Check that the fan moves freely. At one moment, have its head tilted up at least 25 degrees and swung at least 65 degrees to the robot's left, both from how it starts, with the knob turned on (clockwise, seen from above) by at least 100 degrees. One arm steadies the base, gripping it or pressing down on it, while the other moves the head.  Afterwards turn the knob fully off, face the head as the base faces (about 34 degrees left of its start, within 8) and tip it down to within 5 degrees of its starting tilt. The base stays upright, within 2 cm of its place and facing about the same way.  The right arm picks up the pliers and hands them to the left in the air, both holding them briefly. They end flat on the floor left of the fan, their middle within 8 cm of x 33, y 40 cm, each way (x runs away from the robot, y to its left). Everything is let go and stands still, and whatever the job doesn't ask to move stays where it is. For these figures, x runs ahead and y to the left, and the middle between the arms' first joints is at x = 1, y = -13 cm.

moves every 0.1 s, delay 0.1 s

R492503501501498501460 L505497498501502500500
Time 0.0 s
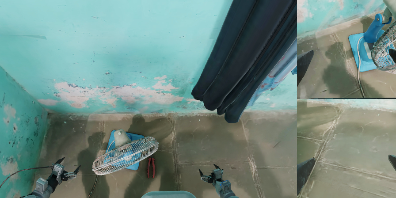C562 R597823309477561576596500529102e626726178 L403781309532557576592501461101e418736170

R483506502501497501460 L509493496501504501500
R465515502502493502460 L519485491502508502500
R450520504503490503460 L527479487503511503500
R441525504503488504460 L531476486503513504500
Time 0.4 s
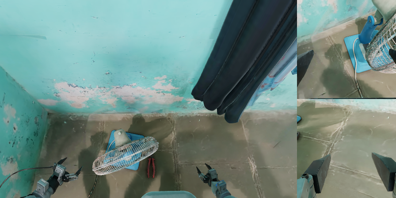C562 R587827310471559576593501536056e626730180 L408777306537556574588504453101e418734169

R439524505504488504460 L533475485503514504500
R439525505504488504466 L535475487504514504500
R439525505504488504479 L535476488504513504500
R440525506504488504494 L537477489504513504500
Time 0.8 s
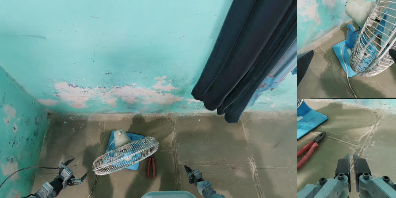C562 R563836311454552572585503552003e622743187 L422767301548555569577511437101e418730166

R439525506504488504500 L538478491504513504500
R439525506504488504500 L539479493503513503500
R440525505504488504500 L540479495503513503500
R440526506504488504500 L541481498503513504500e484489507
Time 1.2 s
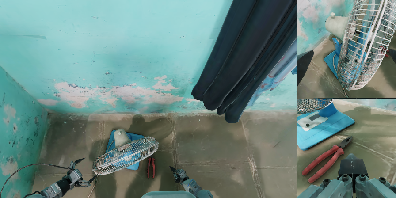C562 R538845312439545566575504566000e614757197 L437758298557554562564518425101e417728166

R440526506504487503500 L542482500503512503500e480489510
R440525508504487503500 L542485502503511503500
R441524510504488503500 L542487504503511503500
R443523513504488503500 L543488507503510503500
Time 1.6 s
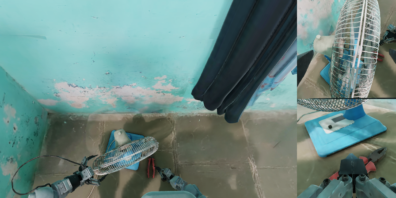C562 R513854314426537556561503579000e602769209 L453752300564555554551523417101e409725171

R444522515503488503500 L542489508502509502500
R455518517503490502500 L536491507502508502500
R463514517503492502500 L530493507502507501500
R478511512501495501500 L520496505501505501500
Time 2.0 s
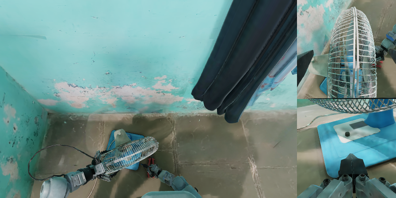C562 R491861319416530546548501588000e589777226 L468748304568555549540527413101e399725181

R486508508500496500500e495502525 L513498502501503501500
R495505503e502500515 L506499501
R499502501 L503499500
R501502499
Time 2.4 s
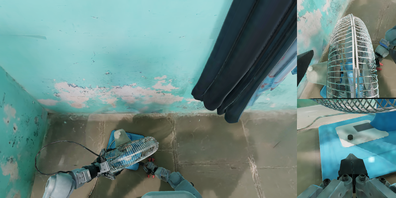C562 R486863322414529542544501590000e585779234 L472747305569555547537528412101e395724186

hold
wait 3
R492503505 L501508501
R484507509 L502516502
R479508511 L503520502
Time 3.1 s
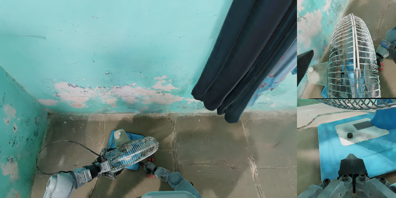C562 R484864323414529542544501590000e584779236 L473748306569555547537530412101e394724186

R481511510500501500500 L502521503
R489510506 L502521502
R495509501e498499515 L502521502
R500506500e505498513 L501513501
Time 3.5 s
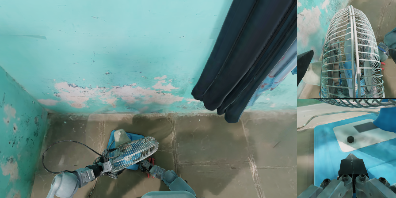C562 R478867326415528543546501589000e577780241 L474756307569555547537530412101e393723187

R500505498 L500509501
R500505499 L499508502
R501505499 L499509502
R500504498 L499509503
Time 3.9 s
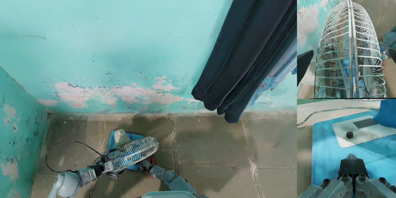C562 R478869326414529543545501589000e577779245 L474760308569555547537529412101e392722188

R501506497 L499509503
R502507497e502499507 L499508503
R502507496e504499507 L499505502
R503508495 L499505501
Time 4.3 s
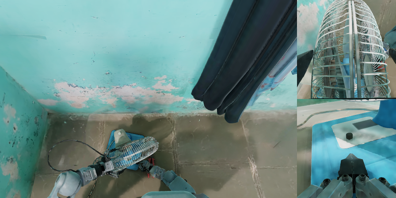C562 R478869326414527544546501589000e577779246 L474762309569555547537529412101e391721189

R504509495 L499506502
R504509494 L499506502
R505511494 L499504502499500500460
R506512493 L499502501499500500460
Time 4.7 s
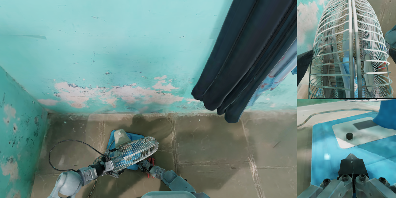C562 R478869326414527543545500589000e577779247 L474764309569555547537529412098e391721190

R505512493 L500502499499500500460
R505512493 L500502499500500499460
R505512493498499498500e503499503 L499502499500500500460
R505512493498499498500e503499503 L499502499
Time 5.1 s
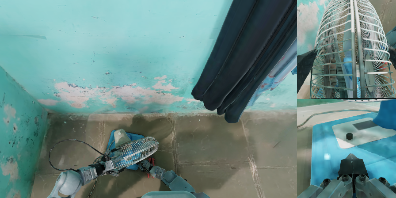C562 R478869326414526544545500589000e577779248 L474764310569555547537529412094e391721190

R505512493498499497500 L499502499
R505512493498500497500 L499502499
R505512493498500497500 L499502499
R506512493498500497500 L499502499
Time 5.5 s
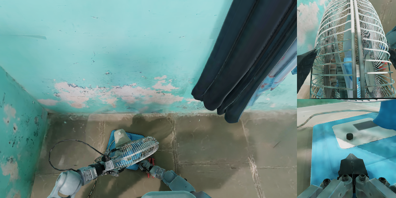C562 R478869326414526543545500589000e577779249 L474764310569555547537529412094e391721190

R506512493498500497500
R505512493498500498500
R505512493498499498500
R506512493497499497500
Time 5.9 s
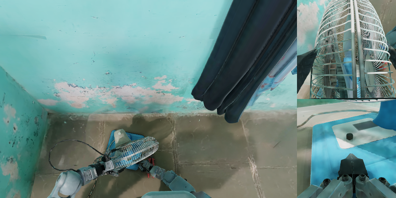C562 R478869326414526544545500589000e577779249 L474764310569555547537529412094e391721190

R506512493497500497500
R505511493498500498500
R506512493498500498500
R506512493498500498500
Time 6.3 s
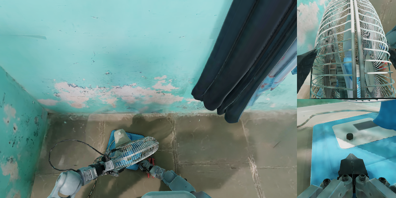C562 R478869326414526543545500589000e577779249 L474764310569555547537529412094e391721190

R505512493498500497500
R505512493497500497500
R506512493497500497500 L498501499499502502490
R506512493498500498500 L495502498498504503490
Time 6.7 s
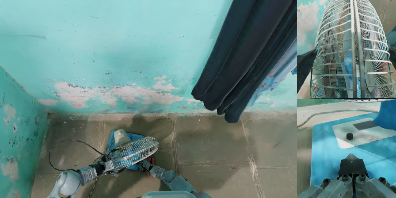C562 R478869326414526543545500589000e577779249 L474764309569555547537529412094e390721191

R505512493498500498500 L492502498497507506490
R506512493498500498500 L490501498497509509490
R506512493497499497500 L487501499497511512490
R505512493497499497500 L484501499497513513490
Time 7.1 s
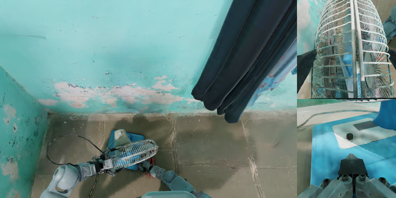C562 R478869326414526544545500589000e577779249 L471764309568563538524529407094e386717198

R505511493498500497500 L483500500497513514490
R506512493498500498500 L483500502498513514490
R506512493498500498500 L483499503499513514490
R506512493498500497500 L483499504499514515490
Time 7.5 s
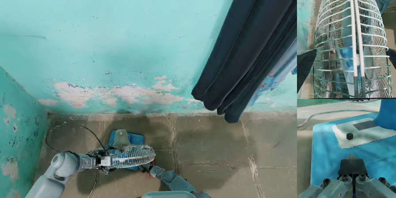C562 R478869326414526544545500589000e577779249 L465764308560577523501528404094e379709212

R505512493498500497500 L483498506500514515490
R505512493497499498500 L484498507501513514490
R506512493497499498500 L484497508502513514490
R506512493498500497500 L484497509502514514490
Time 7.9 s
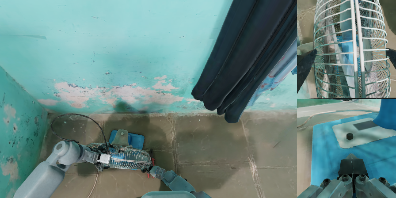C562 R478869326414526543545500589000e577779249 L459763310546588511476525406094e375698226

R506512493498500497500 L485496510503514514490
R505512493498500498500 L485496511503514513490
R505512493498500498500 L486496512504514513490
R506512493497500497500 L487496513505514513490
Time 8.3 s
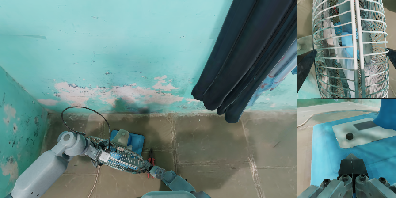C562 R478869326414526544545500589000e577779249 L453762313530595506453520414094e375689237

R506512493497500497500 L488495514506514513490
R505511493498500498500 L488495515506514512490
R506512493498500498500 L490495515506514512490
R506512493498499497500 L490494516507515512490
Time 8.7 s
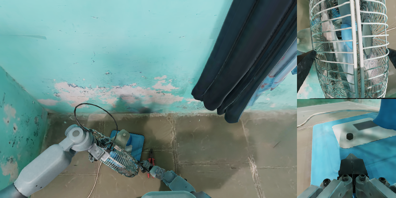C562 R478869326414526544545500589000e577779249 L448761317512599508432514429095e376681246

R506512493498499497500 L495496511505509507490
R505512493498499497500 L496496510504507505490e504483506
R506512493498500498500 L496495512505509506490e505480506
R506512493498500498500 L496495512506510507490
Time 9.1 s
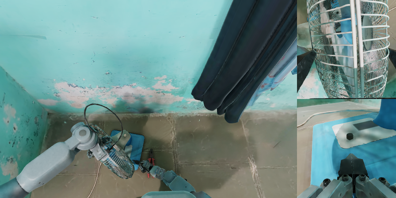C562 R478869326414526544545500589000e577779249 L446760320504599512422511438095e378677250

R506512493497500497500 L498496509504506504490
R506512493497500497500 L499497507503504502490
R505511493498500498500 L499497508503505503490
R506512493498500498500 L499496510504507504490e505483503
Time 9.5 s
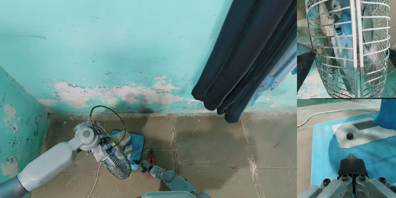C562 R478869326414526544545500589000e577779249 L445759322500599515417508445095e379673251

R506512493498499498500 L499497508504505503490e505482502
R505512493498499497500 L500497507503505502490
R505512493498500497500 L500496507503505502490
R505511493497500497500 L500497506502503501490
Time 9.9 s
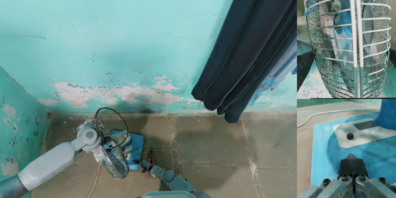C562 R478869326414526543545500589000e577779249 L444758324496598519413506451095e380669252

R506512493497500498500 L501497504e502493500
R506511493498500498500 L502497503e502493500
R506512493498500498500 L502497503
R506512493498499497500 L502497503
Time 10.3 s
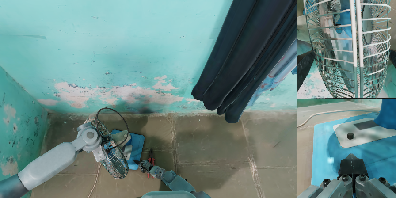C562 R478869326414526544545500589000e577779249 L444758325496598520412506452095e381667252

R506512493498499497500 L502497503
R506511493498500497500 L502497503
R506511493498500498500 L502498503
R506511493498500498500 L502497503
R506512493498500498500 L502497503
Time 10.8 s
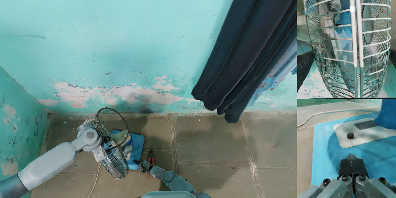C562 R478869326414526544545500589000e577779249 L444758325496598520412506452095e381667252

R505512494498499498500 L502498503
R505512494498499497500 L502497503
R505512494497500497500 L502497503
R505511493497500497500 L502498502
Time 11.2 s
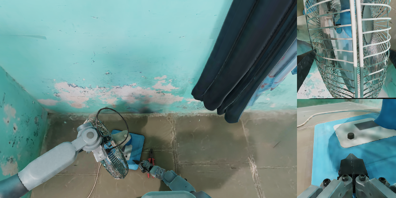C562 R478869326413526543544500590000e577779249 L444758325496598520412506453095e381667252

R506511493498500498500 L502498502
R506511493 L502497502
R506512494498500498500 L502497502
R505512494498500497500 L502498502
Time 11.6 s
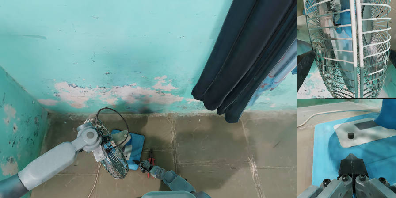C562 R478869326414526543545500589000e577779249 L444758325496598520412506453095e381667252

R505511494497500497500 L502498502
R505511494497500497500 L502498502
R506511494498500498500 L502498502
R506511494 L502498502
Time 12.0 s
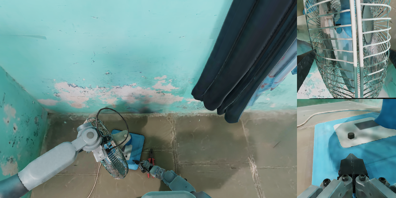C562 R478869326414526543545500589000e577779249 L444758325496598520412506453095e381667252

R506512494498500498500 L502498501
R505512494498500498500 L502498501
R506511494498500497500 L502498501
R506511494497500497500 L502498501
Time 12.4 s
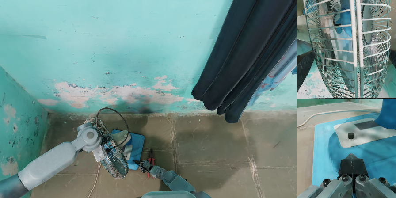C562 R478869326414526543545500589000e577779249 L444758325496598520412506453095e381667252

R505511494497500498500 L502498501
R505511494 L502498501
R506512494498500498500 L501498501
R505512494498500497500 L501498501
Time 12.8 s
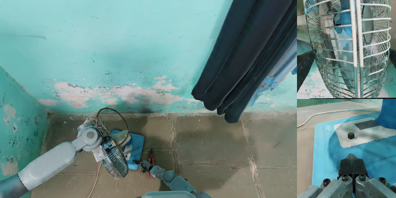C562 R478869326414526543545500589000e577779249 L444758325496598520412506453095e381667252

R505512493498500497500 L501498501
R505511493498500497500 L501498501
R506511493498500498500 L501498501
R506511493498499498500
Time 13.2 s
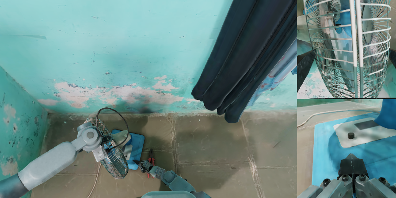C562 R478869326414526544545500589000e577779249 L444758325496598520412506453095e381667252

R505512493498499498500
R505512494498500497500
R505512494498500497500
R505511494497500497500
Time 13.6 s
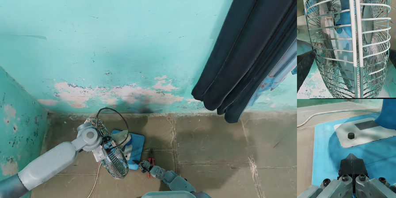C562 R478869326414526543545500589000e577779249 L444758325496598520412506453095e381667252

R505511493497500498500
R505511493498500498500
R503507497498501498500 L500500499501499500490
R500502500498502498500 L501500498501497500490
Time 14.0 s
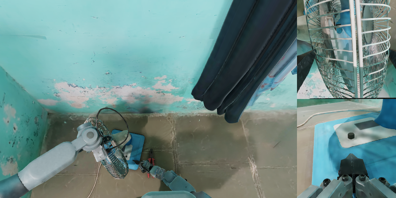C562 R478869326414526544545500589000e578778249 L444758325496598520412506453095e381667252

R496494502498496493528 L501500498501497499490
R492486503498489489528
R490486506500487488523 Le504488499
R487488509501487489507 Le505484500
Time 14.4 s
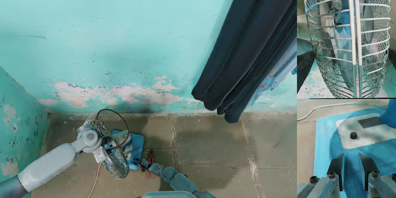C562 R477868327415538535538498593024e584777250 L445758325496598521413507452094e381667251

R486493507500486489500e507491531 L498502500
R489494509501486489500e504490534 L497503499
R490496509501486488500 L497503499
R489497507500487488500 L497503499e505488501
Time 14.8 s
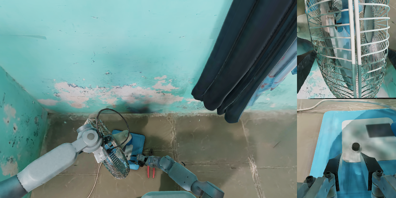C562 R473867329417552519518493598027e586774261 L445757325497598522413508452093e382664251

R487495507500487489500 L497502499e505486501
R489495508500487490500 L497502499
R494498507500492493500 L497502499
R496502505500496495500 L498502499
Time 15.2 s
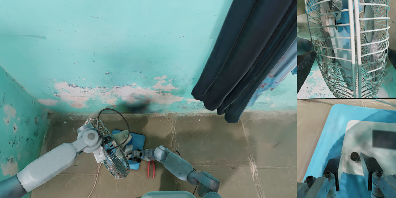C562 R469865331423564505500492600027e582770272 L445757325497598522413508452093e383661251

R496506500500496496500 L498502499
R495504501500496497500e493493515 L498502499e505489502
R497502501500497498500e497493513 L498502499e505488502
R498503501 L497502499
